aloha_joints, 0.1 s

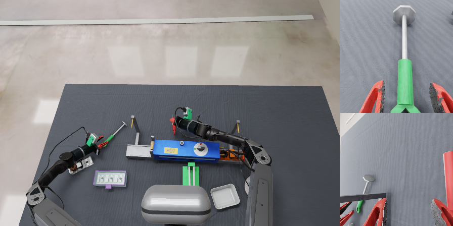R joints 26 158 -93 -43 -36 99, 612 -2 154, 56 58 -59, -3 -70 -71, 40. L joints -8 121 -110 -86 23 107, 547 409 51, 65 -59 -49, -67 -74 0, 37. Camera 62 -3 1261, 48 2 -88, -1 -100 -2
[-0.144, 2.117, -1.912, -1.497, 0.410, 1.872, 0.41, 0.455, 2.764, -1.621, -0.757, -0.621, 1.721, 0.44]

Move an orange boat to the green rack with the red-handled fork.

[-0.144, 2.117, -1.912, -1.497, 0.410, 1.872, 0.43, 0.443, 2.759, -1.630, -0.770, -0.593, 1.716, 0.44]
